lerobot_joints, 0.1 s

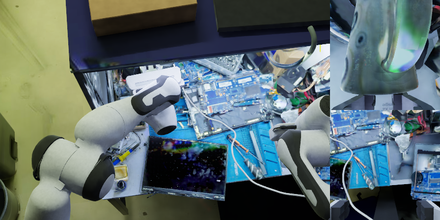R joints -1 -38 0 -159 1 121 45, 327 -395 298, -2 2 -100, -3 -100 -2, 78. L joints -27 40 -8 -100 125 127 81, 673 53 163, 96 15 -23, -15 99 0, 19. Camera 10 44 1548, 33 -2 -94, -7 -100 0
{"right_j1.pos": -1.0, "right_j2.pos": -37.8, "right_j3.pos": -0.4, "right_j4.pos": -159.1, "right_j5.pos": 1.0, "right_j6.pos": 120.5, "right_j7.pos": 44.8, "right_grip.pos": 100, "left_j1.pos": -27.0, "left_j2.pos": 40.4, "left_j3.pos": -7.7, "left_j4.pos": -100.4, "left_j5.pos": 124.5, "left_j6.pos": 126.5, "left_j7.pos": 80.9, "left_grip.pos": 24}

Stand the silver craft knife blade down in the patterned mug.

{"right_j1.pos": -1.0, "right_j2.pos": -37.8, "right_j3.pos": -0.4, "right_j4.pos": -159.1, "right_j5.pos": 1.0, "right_j6.pos": 120.5, "right_j7.pos": 44.8, "right_grip.pos": 100, "left_j1.pos": -27.6, "left_j2.pos": 38.1, "left_j3.pos": -8.2, "left_j4.pos": -103.6, "left_j5.pos": 124.1, "left_j6.pos": 125.3, "left_j7.pos": 80.4, "left_grip.pos": 25}
